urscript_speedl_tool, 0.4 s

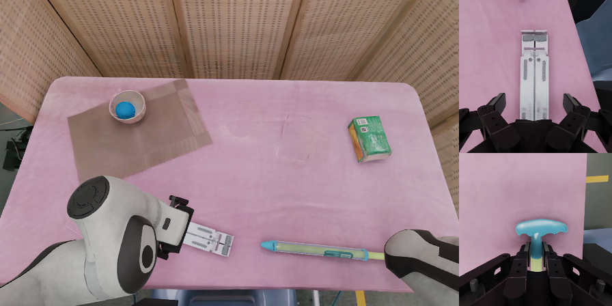R 469 731 -20, 0 100 -1, -9 -1 -100, 17. L -123 667 48, 25 97 -8, -29 0 -96, 85. Camera 762, 1 93 37, 100 -1 0

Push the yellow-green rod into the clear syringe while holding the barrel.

speedl(in_tool([0.000, 0.000, 0.000, 0.00, 0.00, 0.00]), a=5) # right
rq_move(254) # right
speedl(in_tool([0.000, 0.000, 0.000, 0.00, 0.00, 0.00]), a=5) # left
rq_move(0) # left
